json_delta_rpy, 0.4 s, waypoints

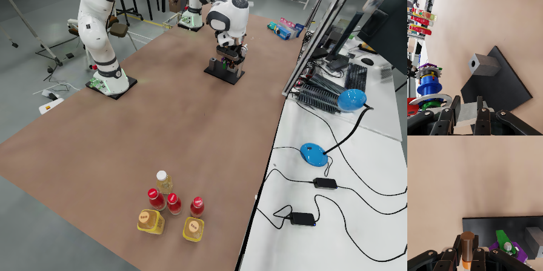R 613 -160 179, 0 29 -96, -99 11 3, 19. L 417 103 166, 37 -73 -57, -46 39 -80, 27. Camera 834 -1081 767, -20 53 -83, 89 44 6

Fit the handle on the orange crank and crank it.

{"right": {"position": {"x": -32.2, "y": 4.8, "z": -61.1}, "rotation": {"roll": -1.5, "pitch": 1.0, "yaw": 0.5}, "grip": 0.00}, "left": {"position": {"x": 0.2, "y": 0.2, "z": -0.1}, "grip": 0.29}}
